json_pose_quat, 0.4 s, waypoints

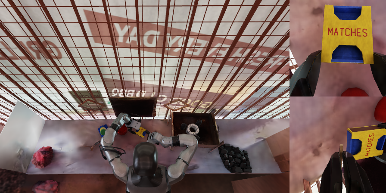R 247 1 142, 27 31 -91, 42 81 40, 3. L 311 86 113, -18 -51 -84, -89 45 -8, 60. Camera -89 0 1191, 54 3 -84, 4 -100 -2
{"right": {"position": [0.247, 0.001, 0.142], "rotation": [0.096, 0.242, 0.947, 0.189], "gripper": 0.003}, "left": {"position": [0.311, 0.086, 0.113], "rotation": [0.217, 0.495, -0.822, 0.177], "gripper": 0.060}}

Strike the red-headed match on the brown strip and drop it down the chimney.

{"right": {"position": [0.280, -0.027, 0.196], "rotation": [0.092, 0.419, 0.832, 0.352], "gripper": 0.000}, "left": {"position": [0.233, 0.064, 0.064], "rotation": [0.398, 0.442, -0.770, 0.231], "gripper": 0.053}}
